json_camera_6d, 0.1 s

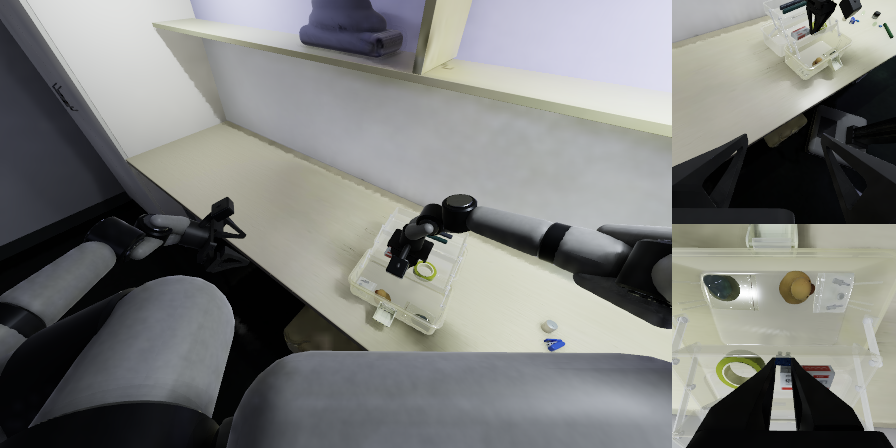R 190 113 709, 0 71 70, -85 -37 38, 18. L -230 59 625, 71 32 62, 32 64 -70, 90. Base. Camera 682, 0 -71 -71
{"right": {"position": [0.190, 0.113, 0.709], "rotation": [-0.532, 0.595, -0.602, -0.847, -0.373, 0.379], "gripper": 0.018}, "left": {"position": [-0.230, 0.059, 0.625], "rotation": [0.626, -0.697, -0.350, 0.322, 0.640, -0.698], "gripper": 0.090}, "base": [0.000, 0.000, 0.000]}

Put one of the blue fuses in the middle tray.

{"right": {"position": [0.190, 0.116, 0.711], "rotation": [-0.533, 0.594, -0.602, -0.846, -0.374, 0.380], "gripper": 0.031}, "left": {"position": [-0.230, 0.059, 0.625], "rotation": [0.626, -0.698, -0.349, 0.322, 0.638, -0.699], "gripper": 0.090}, "base": [0.000, 0.000, 0.000]}
